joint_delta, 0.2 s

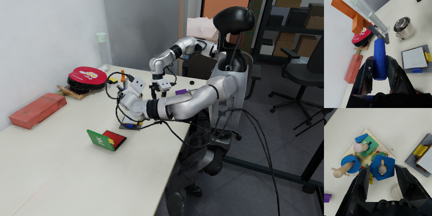R joints -101 -30 96 17 30 5 67, 285 9 93, -15 16 -98, 67 74 2, 42. L joints -72 83 -83 23 -45 -37 -33, 383 175 196, 60 -72 -36, -67 -21 -71, 20. Camera -16 792 627, 28 -77 -57, -94 -35 0

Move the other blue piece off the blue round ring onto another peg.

R502499500496499499495485 L500500500500500500500488
